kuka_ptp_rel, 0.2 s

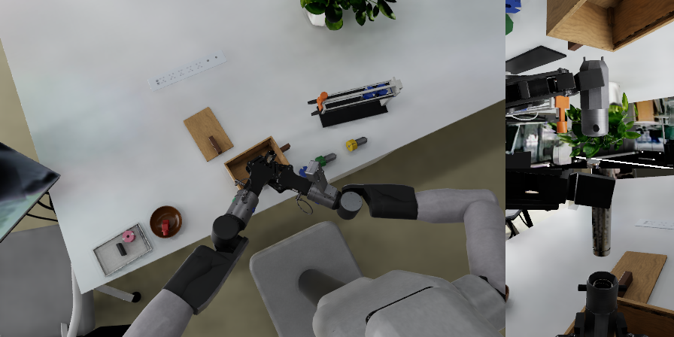R joints 28 40 -73 -105 55 -9 -22, 450 45 157, 75 64 -18, 60 -76 -24, 25. L joints -106 57 128 -116 91 4 -6, 465 35 268, 58 -72 -37, 78 63 -1, 10. Camera 283 172 1120, 20 -9 -98, -41 -91 0

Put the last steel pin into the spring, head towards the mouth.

R: GRIP(12.2)
L: PTP_REL {A1 0.45, A2 -0.02, A3 0.32, A4 0.05, A5 0.54, A6 0.52, A7 -0.14}
L: GRIP(0.0)
